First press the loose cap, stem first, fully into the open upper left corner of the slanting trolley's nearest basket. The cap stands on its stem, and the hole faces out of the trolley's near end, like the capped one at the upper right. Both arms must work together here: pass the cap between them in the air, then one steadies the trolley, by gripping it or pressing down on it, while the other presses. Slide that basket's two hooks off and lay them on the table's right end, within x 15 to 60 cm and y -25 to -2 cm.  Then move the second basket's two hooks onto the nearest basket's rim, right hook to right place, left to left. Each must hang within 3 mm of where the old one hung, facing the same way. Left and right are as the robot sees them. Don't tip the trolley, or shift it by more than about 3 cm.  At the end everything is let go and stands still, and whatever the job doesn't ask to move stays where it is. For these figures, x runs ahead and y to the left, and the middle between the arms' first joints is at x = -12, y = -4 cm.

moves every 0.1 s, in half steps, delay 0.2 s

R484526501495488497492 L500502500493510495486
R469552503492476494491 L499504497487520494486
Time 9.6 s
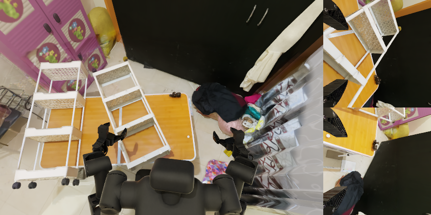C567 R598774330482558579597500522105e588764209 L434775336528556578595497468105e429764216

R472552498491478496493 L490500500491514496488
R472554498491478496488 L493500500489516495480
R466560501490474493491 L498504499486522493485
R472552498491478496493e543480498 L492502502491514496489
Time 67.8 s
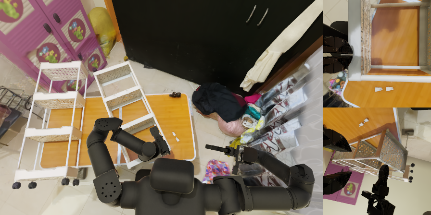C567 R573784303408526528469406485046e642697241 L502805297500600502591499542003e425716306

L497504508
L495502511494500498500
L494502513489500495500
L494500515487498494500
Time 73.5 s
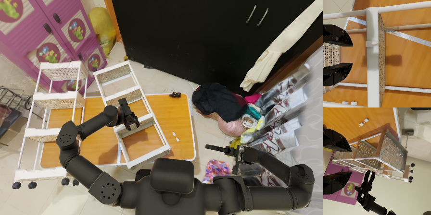C567 R573784303408526528469406485046e642697241 L451798339505599491591500542039e396707286

L477498523
L475498522
L482498519
L486498517
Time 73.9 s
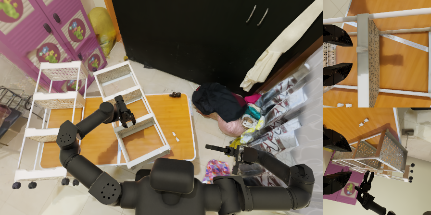C567 R573784303408526528469406485046e642697241 L446798343505599491591500542039e397706287

L488498514
L490498510
L493500510
L493500510e503510502
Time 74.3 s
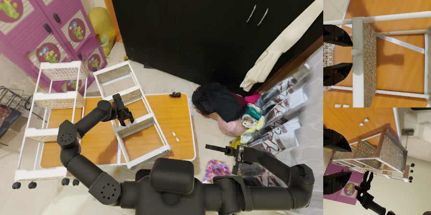C567 R573784303408526528469406485046e642697241 L444798345505599491591500542039e397707288

L493498510
L493500507
L495500504
hold
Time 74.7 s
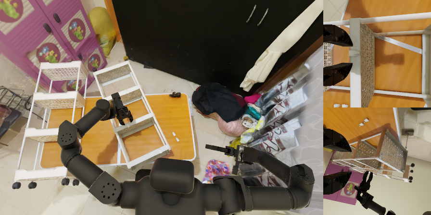C567 R573784303408526528469406485046e642697241 L442797347505599491591499542039e397707288

hold
hold
L500514500499500502494
L500524500499500502494
L501526498500500500488
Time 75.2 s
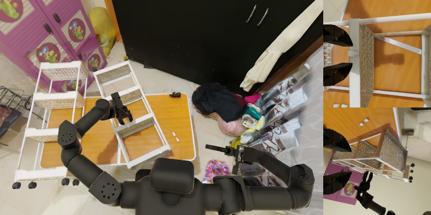C567 R573784303408526528469406485046e642697241 L442798347505599491591500542038e398708288

L497522498500498500488
L497518498498500499488
L498516499500500500488
L498514499499500502491
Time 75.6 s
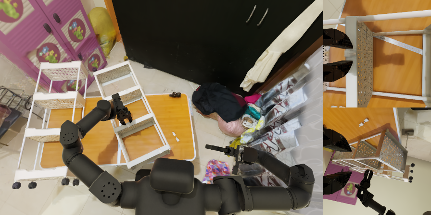C567 R573784303408526528469406485046e642697241 L442802347505599491591499542025e398709289

L499514497499500502495
L498514499
L498512499
L499506497498500499494
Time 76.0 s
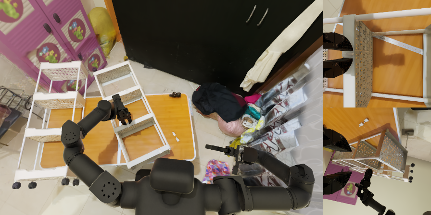C567 R573784303408526528469406485046e642697241 L442805347504599491591500542017e399710289

L501504498498500499494e499512497
L500502500500500500495e499510497
hold
hold
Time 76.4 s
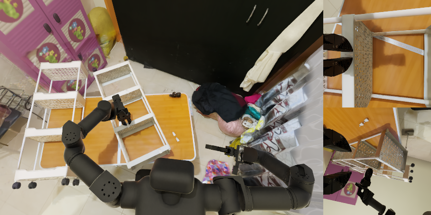C567 R573784303408526528469406485046e642697241 L441806347505599490591500542012e399711289

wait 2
L500500500500500500495
L500500500500500500495
L500500500500500500494
L500500500500500500495
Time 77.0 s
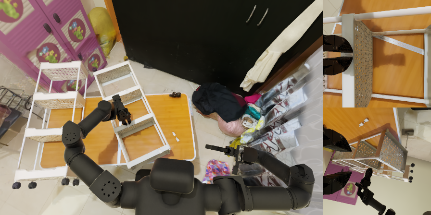C567 R573784303408526528469406485046e642697241 L442806347505599490591500542005e399711289

hold
hold
hold
L500500500500500500504
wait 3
L506500487
L511500474
L517490465
